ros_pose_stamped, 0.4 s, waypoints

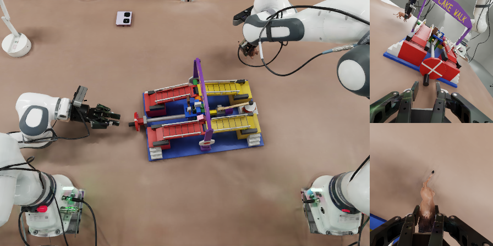R 618 -265 64, 0 0 -100, 58 -82 0, 33. L 282 302 61, -8 -93 -35, -85 -12 52, 38. Camera -94 15 1027, 35 1 -94, 1 -100 -1
right_pose: {position: {x: 0.6184, y: -0.2653, z: 0.0637}, orientation: {x: 0.953, y: 0.304, z: 0.001, w: 0.001}}
right_gripper: {position: 0.0334}
left_pose: {position: {x: 0.2816, y: 0.3022, z: 0.0607}, orientation: {x: 0.706, y: -0.419, z: 0.250, w: 0.514}}
left_gripper: {position: 0.0377}

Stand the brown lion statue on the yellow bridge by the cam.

right_pose: {position: {x: 0.5777, y: -0.2436, z: 0.1312}, orientation: {x: 0.911, y: 0.412, z: 0.012, w: -0.019}}
right_gripper: {position: 0.0000}
left_pose: {position: {x: 0.2816, y: 0.3024, z: 0.0606}, orientation: {x: 0.705, y: -0.419, z: 0.250, w: 0.514}}
left_gripper: {position: 0.0376}
